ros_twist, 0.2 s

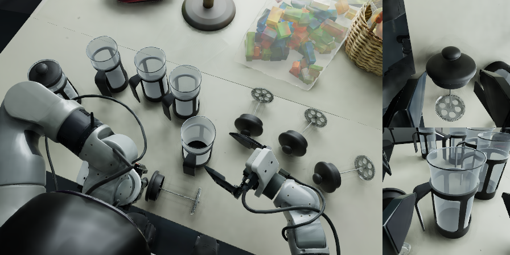R 277 -60 123, 30 94 -14, 95 -30 0, 83. L 165 81 90, 25 1 -97, 97 1 25, 51. Camera 83 -70 686, 37 14 -92, 35 -94 0

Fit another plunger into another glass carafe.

right_twist: {linear: {x: 0.027, y: 0.077, z: -0.001}, angular: {x: 0.02, y: 0.01, z: -0.01}}
right_gripper: {position: 0.083}
left_twist: {linear: {x: 0.018, y: 0.013, z: -0.079}, angular: {x: -0.05, y: 0.00, z: 0.01}}
left_gripper: {position: 0.050}
